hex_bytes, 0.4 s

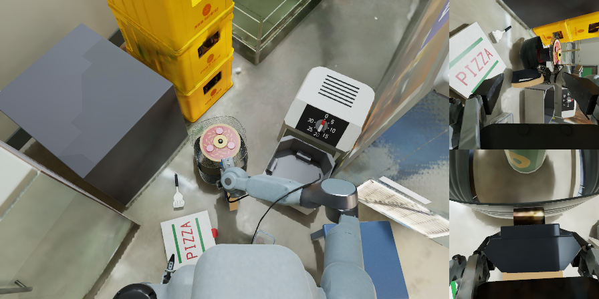R 6 1339 375, -6 97 24, 97 1 24, 69. L -193 1138 37, 8 47 88, 24 -86 44, 79. Camera 1449, -1 93 37, 100 1 0

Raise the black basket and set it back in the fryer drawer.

8007FA7FD80780E801CF9800800800800800800366
